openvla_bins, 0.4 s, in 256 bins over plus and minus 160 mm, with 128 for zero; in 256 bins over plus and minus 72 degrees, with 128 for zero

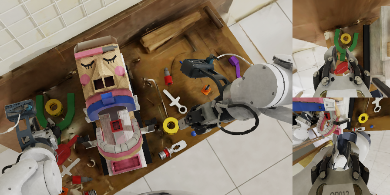R 92 60 874, -56 33 76, 79 -7 61, 33. L -274 68 1042, -15 -47 87, 96 -27 2, 26. Camera 1114, 0 -26 -97

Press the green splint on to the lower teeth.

128 128 128 128 128 128 68 120 132 140 124 124 119 55
